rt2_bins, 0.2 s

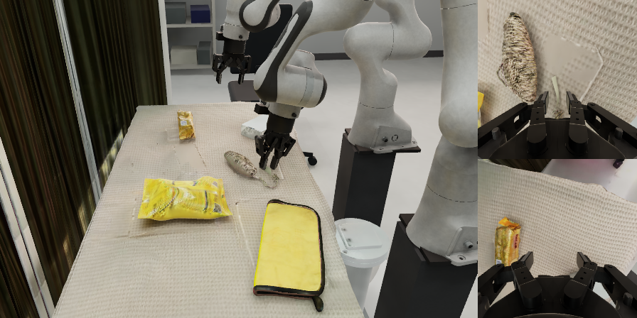R 467 -461 149, 14 4 -99, -94 -29 -15, 72. L 365 -67 31, 24 11 -97, -87 -42 -26, 30. Camera 507 967 641, -4 -87 -50, -100 5 0

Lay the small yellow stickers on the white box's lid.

0 137 121 130 123 135 120 38 128 128 128 128 128 128 165
